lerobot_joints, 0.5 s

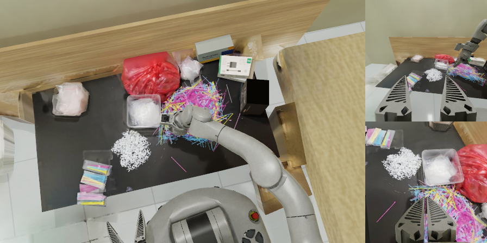R joints 37 -12 -115 -52 65 -41 34, 648 -22 83, 18 25 -95, 91 -40 6, 3. L joints 127 -17 -7 -163 5 17 -19, 333 264 238, 92 1 -38, 0 -100 0, 119. Camera 353 27 1416, 22 -8 -97, -33 -94 0
{"right_j1.pos": 37.1, "right_j2.pos": -12.1, "right_j3.pos": -114.5, "right_j4.pos": -51.5, "right_j5.pos": 64.8, "right_j6.pos": -41.5, "right_j7.pos": 34.3, "right_grip.pos": 3, "left_j1.pos": 126.6, "left_j2.pos": -17.1, "left_j3.pos": -6.5, "left_j4.pos": -162.6, "left_j5.pos": 4.7, "left_j6.pos": 16.5, "left_j7.pos": -18.9, "left_grip.pos": 99}

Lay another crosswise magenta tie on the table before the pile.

{"right_j1.pos": 28.1, "right_j2.pos": -21.6, "right_j3.pos": -99.6, "right_j4.pos": -51.3, "right_j5.pos": 83.9, "right_j6.pos": -56.0, "right_j7.pos": 28.9, "right_grip.pos": 0, "left_j1.pos": 126.6, "left_j2.pos": -17.1, "left_j3.pos": -6.5, "left_j4.pos": -162.6, "left_j5.pos": 4.7, "left_j6.pos": 16.5, "left_j7.pos": -18.9, "left_grip.pos": 99}
